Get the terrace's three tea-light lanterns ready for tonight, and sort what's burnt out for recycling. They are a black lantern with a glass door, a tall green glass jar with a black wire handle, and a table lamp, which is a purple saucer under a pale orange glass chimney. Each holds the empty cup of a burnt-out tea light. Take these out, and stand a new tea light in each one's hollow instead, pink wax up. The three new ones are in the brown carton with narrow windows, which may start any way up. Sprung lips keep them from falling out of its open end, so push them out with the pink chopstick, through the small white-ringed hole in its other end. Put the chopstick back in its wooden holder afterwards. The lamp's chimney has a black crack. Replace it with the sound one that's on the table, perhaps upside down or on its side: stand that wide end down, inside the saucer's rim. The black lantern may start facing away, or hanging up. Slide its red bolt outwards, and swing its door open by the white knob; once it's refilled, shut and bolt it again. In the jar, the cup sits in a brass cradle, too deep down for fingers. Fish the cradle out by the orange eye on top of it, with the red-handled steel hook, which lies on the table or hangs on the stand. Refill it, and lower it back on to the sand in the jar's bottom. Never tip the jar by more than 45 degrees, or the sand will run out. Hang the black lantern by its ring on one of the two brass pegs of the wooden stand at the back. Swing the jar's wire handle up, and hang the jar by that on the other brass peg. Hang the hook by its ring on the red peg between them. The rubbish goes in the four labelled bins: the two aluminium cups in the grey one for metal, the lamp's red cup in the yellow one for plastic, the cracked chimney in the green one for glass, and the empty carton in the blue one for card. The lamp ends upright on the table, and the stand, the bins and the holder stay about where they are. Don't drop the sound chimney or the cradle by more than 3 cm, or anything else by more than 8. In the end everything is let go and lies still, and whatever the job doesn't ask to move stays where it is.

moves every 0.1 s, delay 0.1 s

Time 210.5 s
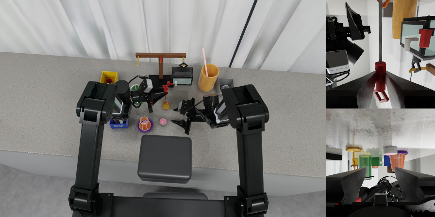C563 R509718353412544520478499403055 L503695372598501521479500598015

R490504494502497504500
R491502496502498503500
R492502496501498503500
R493501497
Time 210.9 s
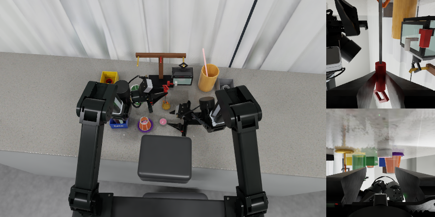C563 R505721351410540517481500402055 L503695372598501521479500598015

R494502497501499502500
R494501497
R495501497501499502500
R498500499
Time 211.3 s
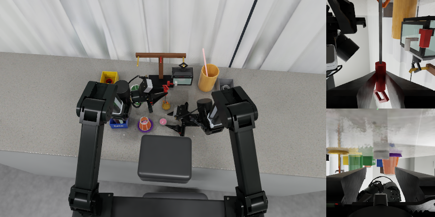C563 R503722349409538516483501401055 L503695372598501521479500598015

hold
R500498501
hold
hold
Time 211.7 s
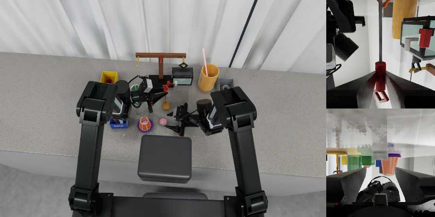C563 R503722349409537516483501401055 L503695372598501521479500598015

hold
hold
hold
R496504501
R494508502
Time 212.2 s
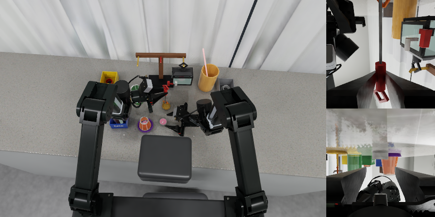C563 R502722349408537516483501401055 L503695372598501521479500598015

R492510501
R494508501
R495507502
R496507503
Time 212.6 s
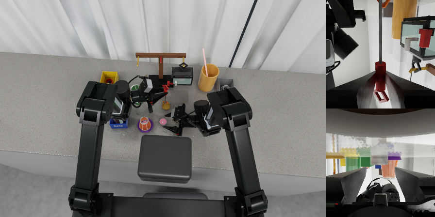C563 R500725349408536515484501401055 L503695372598501521479500598015

R495508502
R495508502
R496507502
R498504502
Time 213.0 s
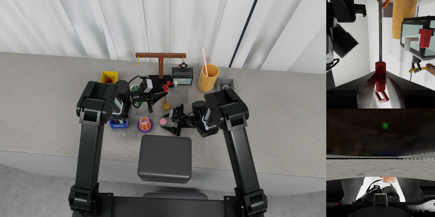C563 R498727350408536515484501401055 L503695372598501521479500598015

R499502502
R500502502
R500502501
R500502501
hold
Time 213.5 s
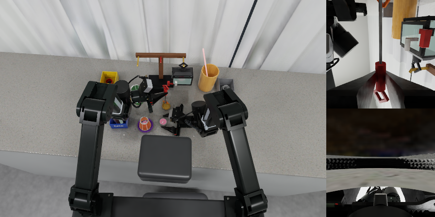C563 R498727350408537516484501401055 L503695372598501521479500598015

hold
hold
hold
hold
R500500500500500500471
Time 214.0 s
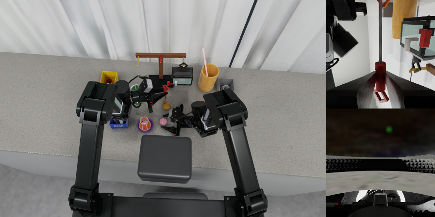C563 R498727350409537516483501401055 L503695372598501521479500598015

R500499500500500500471
R500499500500500500483
R500499500500500500494
R500493500500500500494
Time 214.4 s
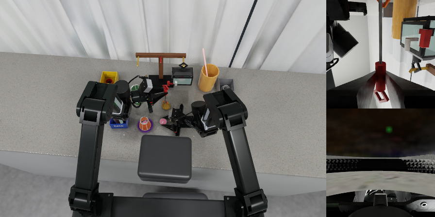C563 R498727350409537516483501401033 L503695372598501521479500598015

R501486500500500500494
R508484510500503501504
R516487521501507501500
R523494527500511501500
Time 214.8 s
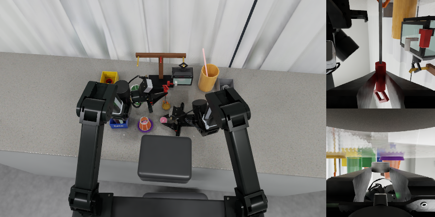C563 R500724352409537518481501402033 L503695372598501521479500598015

R521497528500511500500
R517499524501509500500
R512501516500506500500
R511502512500505501500
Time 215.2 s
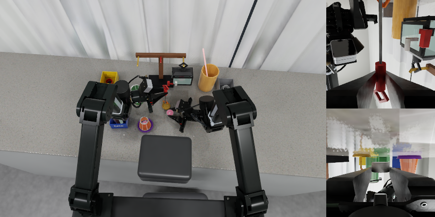C563 R507724361412537529469501405033 L503695372598501521479500598015

R510500512500505501500
R510501512500505500500
R508500511501504500500
R506500509501503500500
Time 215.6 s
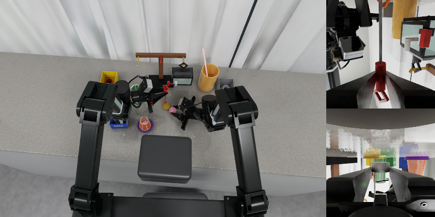C563 R510724364414537534464501407033 L503695372598501521479500598015

R506500508500503501500
R507500508500503501500
R507500508501503500500
R505499506
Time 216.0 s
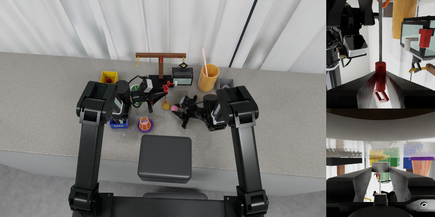C563 R512725367415537537460500408033 L503695372598501521479500598015

R503499504
R502499503
R502499503
R501499502
R501499502
R501499502
hold
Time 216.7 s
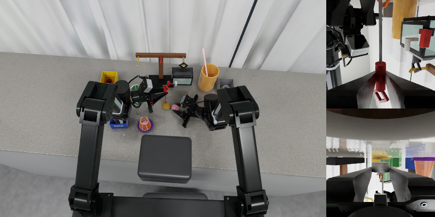C563 R513725368415537538459501409033 L503695372598501521479500598015

hold
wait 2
R494500502
R489500505
R484501505
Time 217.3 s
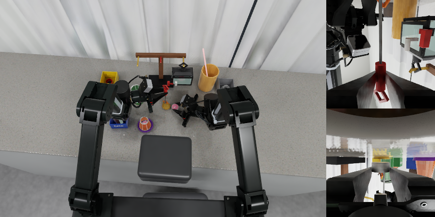C563 R512724369415537539459502409033 L503695372598501521479500598015

R484501505
R486501505
R489501504
R491502502
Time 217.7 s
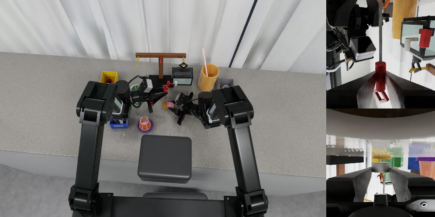C563 R506724371415536539459503409033 L503695372598501521479500598015

R494502501
R494502501
R493502501
R492502501
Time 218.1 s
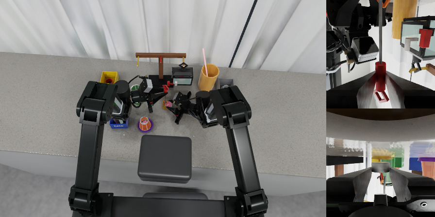C563 R504725372415536539459503409033 L503695372598501521479500598015

R492502502
R495501501
R497502500
R499502499
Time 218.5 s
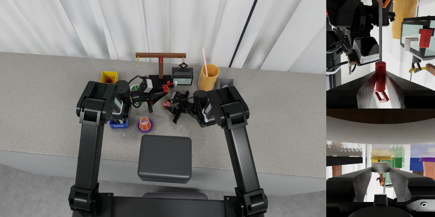C563 R502725373415536539459502409033 L503695372598501521479500598015

hold
R499501499
R499501499
R499501499
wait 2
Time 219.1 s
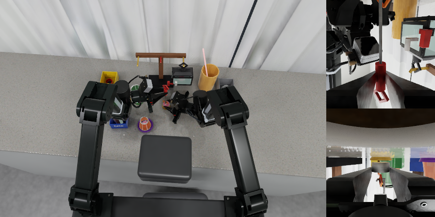C563 R502725373415537538459502409033 L503695372598501521479500598015

hold
R500503500
R499506500
R499505500
hold
R500499501500500501517
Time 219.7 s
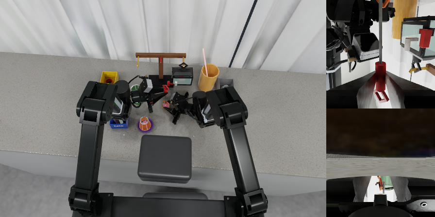C563 R502727373415537538459501409033 L503695372598501521479500598015

R500499501500500501517
R500499500500500500511
hold
hold
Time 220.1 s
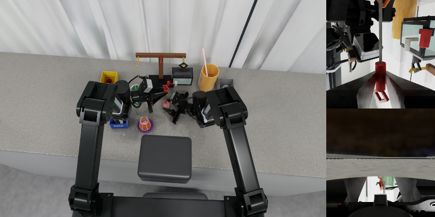C563 R502727373415537538459501409049 L503695372598501521479500598015

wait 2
R508497497
R515494494
R517492495
R510493498
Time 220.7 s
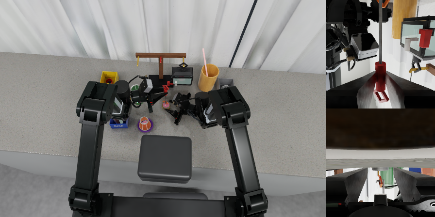C563 R505726371416538539458500409049 L503695372598501521479500598015

R507494497
R507494496
R508494497
R507495497
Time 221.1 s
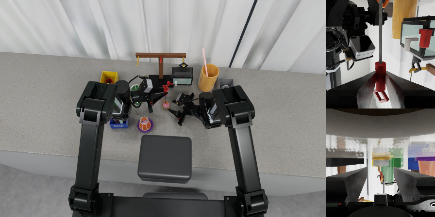C563 R508725370416537539458500409049 L503695372598501521479500598015

R506495497
R507494497
R507494498
R504496499
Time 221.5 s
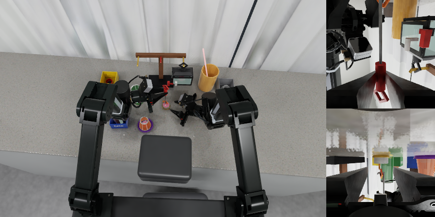C563 R511723369416537539458500409049 L503695372598501521479500598015

R501498499
R500498499
R500498500
R500497500
R500497500
R500498500
